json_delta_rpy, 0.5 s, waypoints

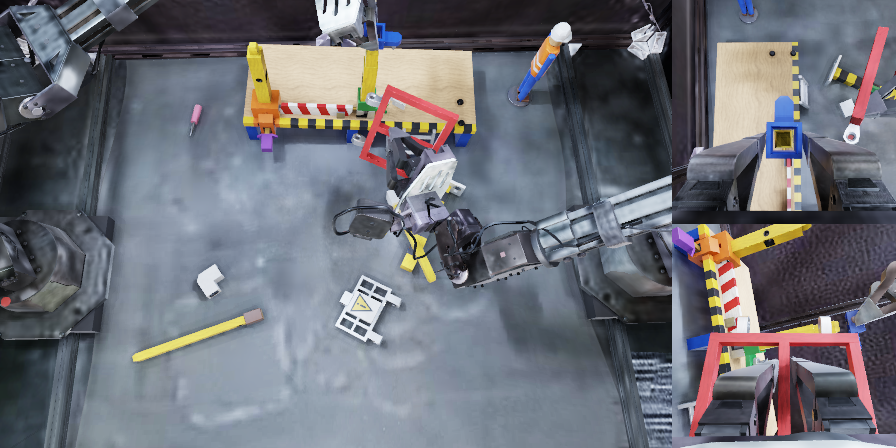R 151 -71 170, 92 37 -14, 23 -21 95, 9. L 259 -42 257, -4 -49 -87, -100 7 0, 27. Camera -177 20 787, 31 -1 -95, -3 -100 0

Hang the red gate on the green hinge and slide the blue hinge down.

{"right": {"position": {"x": 45.8, "y": -24.8, "z": 15.1}, "rotation": {"roll": -8.3, "pitch": -10.0, "yaw": -14.4}, "grip": 0.00}, "left": {"position": {"x": 0.0, "y": -0.1, "z": 0.1}, "rotation": {"roll": 0.0, "pitch": 0.1, "yaw": 0.0}, "grip": 0.00}}
